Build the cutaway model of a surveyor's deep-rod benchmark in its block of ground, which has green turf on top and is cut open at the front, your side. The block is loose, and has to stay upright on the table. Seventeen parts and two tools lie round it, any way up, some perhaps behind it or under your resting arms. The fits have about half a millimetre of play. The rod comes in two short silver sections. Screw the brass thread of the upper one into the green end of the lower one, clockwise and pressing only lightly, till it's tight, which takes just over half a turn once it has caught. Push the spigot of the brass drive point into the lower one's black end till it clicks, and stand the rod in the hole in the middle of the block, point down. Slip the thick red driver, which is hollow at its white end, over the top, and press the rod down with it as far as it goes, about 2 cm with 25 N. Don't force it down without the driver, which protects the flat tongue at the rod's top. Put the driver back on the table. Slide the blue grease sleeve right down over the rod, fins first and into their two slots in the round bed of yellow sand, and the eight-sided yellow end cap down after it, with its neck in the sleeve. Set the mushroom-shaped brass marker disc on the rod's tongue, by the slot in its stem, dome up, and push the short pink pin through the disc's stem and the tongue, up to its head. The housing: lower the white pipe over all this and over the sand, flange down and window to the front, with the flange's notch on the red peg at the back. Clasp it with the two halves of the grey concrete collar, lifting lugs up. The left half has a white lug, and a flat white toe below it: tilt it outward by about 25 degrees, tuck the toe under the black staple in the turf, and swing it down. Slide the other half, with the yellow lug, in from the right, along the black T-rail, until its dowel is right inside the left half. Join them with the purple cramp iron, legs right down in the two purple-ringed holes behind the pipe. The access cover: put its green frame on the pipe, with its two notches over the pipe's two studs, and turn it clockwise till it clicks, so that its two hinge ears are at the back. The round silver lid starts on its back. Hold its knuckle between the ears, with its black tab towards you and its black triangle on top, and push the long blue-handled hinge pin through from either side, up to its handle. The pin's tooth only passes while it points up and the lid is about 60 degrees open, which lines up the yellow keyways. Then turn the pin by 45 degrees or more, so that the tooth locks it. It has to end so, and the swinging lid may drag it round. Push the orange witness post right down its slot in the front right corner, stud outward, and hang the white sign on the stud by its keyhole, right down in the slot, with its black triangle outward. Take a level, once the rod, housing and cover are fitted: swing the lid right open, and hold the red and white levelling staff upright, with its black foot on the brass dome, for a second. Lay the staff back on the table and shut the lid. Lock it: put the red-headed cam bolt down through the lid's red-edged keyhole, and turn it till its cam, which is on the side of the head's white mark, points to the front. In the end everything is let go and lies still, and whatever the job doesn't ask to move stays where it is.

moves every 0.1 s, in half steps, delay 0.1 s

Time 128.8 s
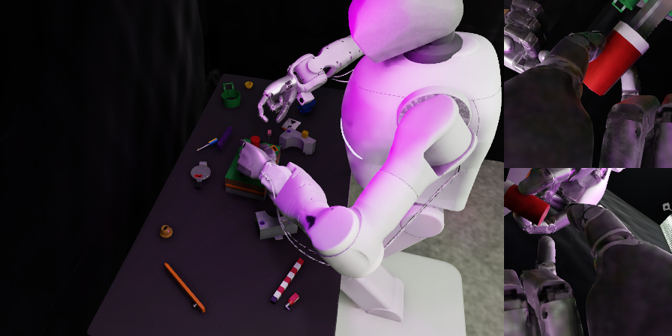C546 R514701491487546412594478475025e613666571 L500714476506550586401496510026e545669359

L504518495
L506516496
L507516494
L505518493495500496490
L504518495
L504516495
L504516495
L505518493
L505518493
L504516495
L504516495
L504518495
L503506497497496497490
L503494499497492497490
L502484501499492497490
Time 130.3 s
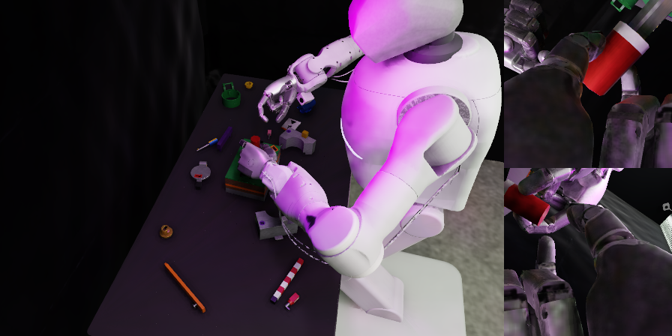C546 R514701491487546412594478475025e613666571 L500714476505551586400497508026e545669359

L499478504500492500490
L497474503
L498472499
L500472500
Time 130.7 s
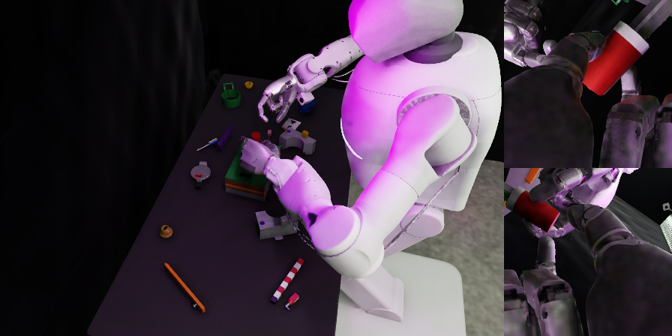C546 R514701491487546412594478475025e613666571 L501710477502551586400498503026e545668358

L500472500
L500472500
L498472499
L498476499
